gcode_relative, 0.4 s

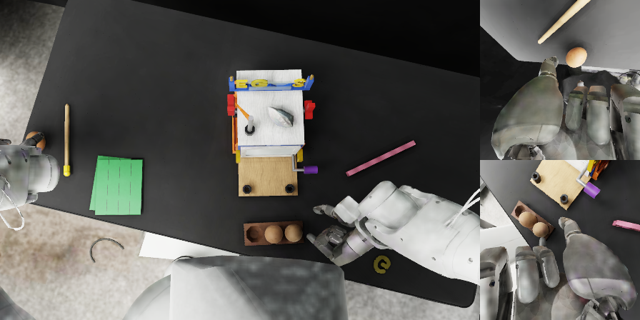R 279 -119 89, 17 76 -63, 96 3 30, 51, tips -52 -66 200, -49 -127 201, -24 -78 96, -5 -82 91, 16 -87 80. L 303 599 68, 37 6 -93, -42 90 -11, 70, tips -54 56 200, -53 139 200, -25 77 99, -5 79 94, 14 83 85. Camera 245 48 1012, 15 4 -99, 24 -97 0

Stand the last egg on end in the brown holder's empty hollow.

T1 G91 G1 X38.5 Y-1.8 Z0.1 A-1.7 B-18.6 C18.6 S53.9
T2 G91 G1 X0.0 Y0.0 Z0.0 A0.0 B0.0 C0.0 S72.1
